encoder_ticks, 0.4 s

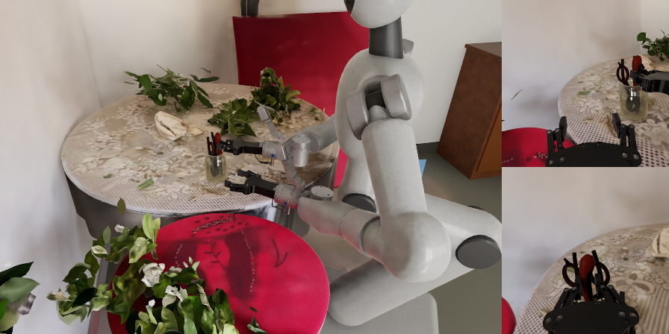R joints 15 23 -66 -101 25 -11 -52, 457 19 132, 97 23 4, 23 -97 -12, 21. L joints 27 46 39 -120 -8 -18 45, 350 167 116, 99 -14 2, -13 -98 -12, 70. Camera -2 1017 732, 29 -80 -53, -94 -34 0
2214,2309,1292,894,2333,1923,1457,21,2351,2577,2491,688,1959,1847,2557,70

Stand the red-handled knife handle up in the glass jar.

2214,2308,1294,896,2334,1922,1459,36,2351,2577,2491,688,1959,1847,2557,71
